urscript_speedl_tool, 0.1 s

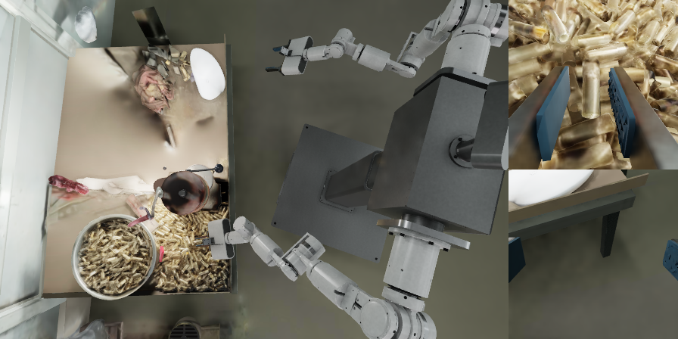R 81 1302 703, -73 65 24, 33 2 95, 94. L -248 1421 -104, -78 61 -13, -16 0 99, 26. Base. Camera 1466, 0 99 15, 100 0 0

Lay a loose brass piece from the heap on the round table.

speedl(in_tool([0.000, 0.000, 0.000, 0.00, 0.00, 0.00]), a=5) # right
rq_move(0) # right
speedl(in_tool([0.012, 0.002, 0.019, 0.02, 0.01, -0.04]), a=5) # left
rq_move(184) # left
set_base([0.000, 0.000, 0.00])
